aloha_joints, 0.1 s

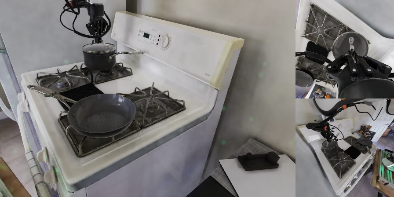R joints 12 39 20 -67 -12 104 105, 664 314 173, -3 0 -100, 96 27 -3, 16. Camera 76 -465 423, 68 52 -52, 63 -78 4
[0.216, 0.683, 0.344, -1.173, -0.218, 1.808, 1.836, 0.18]

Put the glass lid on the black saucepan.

[0.205, 0.668, 0.345, -1.222, -0.214, 1.857, 1.837, 0.00]
